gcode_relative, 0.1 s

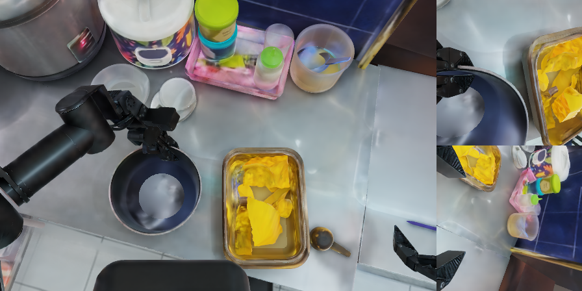R 263 -447 304, 75 29 -60, 37 -93 0, 103. L 413 95 88, -24 -47 -85, -96 24 13, 7. Camera 141 -48 1115, 29 2 -96, 8 -100 0

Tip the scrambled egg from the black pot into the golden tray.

T2 G91 G1 X0.5 Y-0.4 Z0.9 A-0.1 B-0.1 C0.0 S0.0
